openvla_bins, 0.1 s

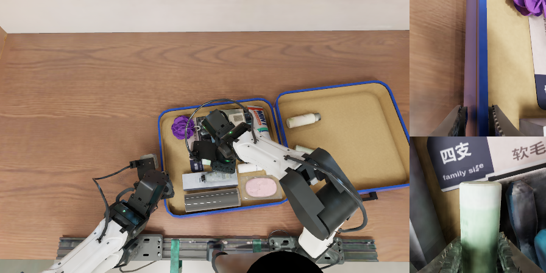R 41 77 908, -18 32 93, 12 -93 34, 25. L -126 118 885, 18 -35 92, 94 -22 -26, 15. Camera 914, -2 -34 -94

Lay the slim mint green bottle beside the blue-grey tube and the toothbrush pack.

128 128 129 128 128 128 54 128 128 128 128 128 128 20
